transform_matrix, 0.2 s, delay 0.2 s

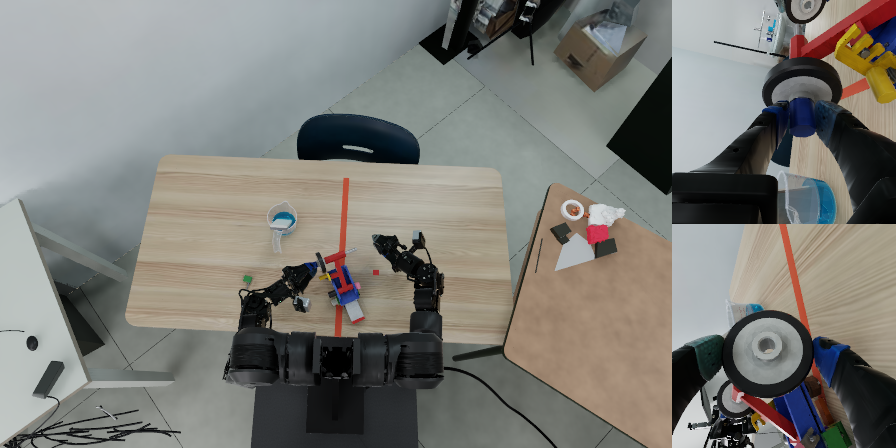R 346 -121 108, 62 64 -45, -24 -39 -89, 63. L 267 76 121, 62 -78 -8, -24 -10 -97, 17. Camera -41 -6 1324, 35 1 -94, 2 -100 -1
right matrix: 0.745 -0.242 0.622 0.346 -0.661 -0.393 0.639 -0.121 0.090 -0.887 -0.453 0.108; gripper: 0.063
left matrix: -0.747 -0.244 0.619 0.267 -0.616 -0.096 -0.782 0.076 0.250 -0.965 -0.079 0.121; gripper: 0.017

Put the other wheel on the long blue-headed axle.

right matrix: 0.771 -0.274 0.575 0.344 -0.627 -0.168 0.761 -0.098 -0.112 -0.947 -0.302 0.123; gripper: 0.022
left matrix: -0.743 -0.239 0.625 0.266 -0.623 -0.096 -0.776 0.078 0.246 -0.966 -0.078 0.121; gripper: 0.000
